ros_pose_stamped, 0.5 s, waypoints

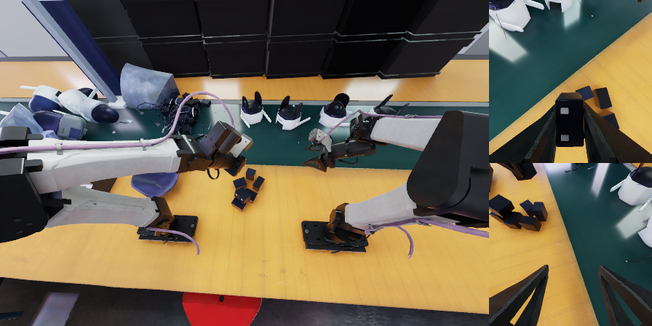R 259 -218 113, 24 70 -67, 95 -31 1, 68. L 219 40 124, 47 -39 -79, -63 -77 1, 30. Camera -93 -5 594, 54 5 -84, 5 -100 -3
right_pose: {position: {x: 0.2593, y: -0.2180, z: 0.1134}, orientation: {x: -0.740, y: -0.537, z: -0.331, w: 0.233}}
right_gripper: {position: 0.0684}
left_pose: {position: {x: 0.2193, y: 0.0404, z: 0.1239}, orientation: {x: 0.890, y: -0.318, z: 0.305, w: 0.112}}
left_gripper: {position: 0.0302}

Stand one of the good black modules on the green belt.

right_pose: {position: {x: 0.2292, y: -0.1760, z: 0.1151}, orientation: {x: -0.718, y: -0.628, z: -0.216, w: 0.207}}
right_gripper: {position: 0.0690}
left_pose: {position: {x: 0.2687, y: 0.0673, z: 0.1185}, orientation: {x: 0.830, y: -0.478, z: 0.247, w: 0.144}}
left_gripper: {position: 0.0197}
